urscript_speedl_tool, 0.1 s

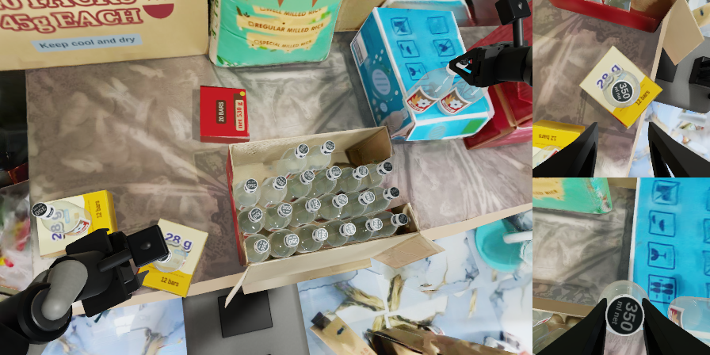R 481 471 396, -20 80 56, 94 1 33, 27. L -117 547 7, 38 91 17, 42 0 -91, 40. Camera 822, 16 95 27, 99 -17 0

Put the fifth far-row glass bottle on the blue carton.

speedl(in_tool([0.011, 0.136, 0.077, -0.31, 0.01, 0.34]), a=5) # right
rq_move(255) # right
speedl(in_tool([0.000, 0.000, 0.000, 0.00, 0.00, 0.00]), a=5) # left
rq_move(139) # left
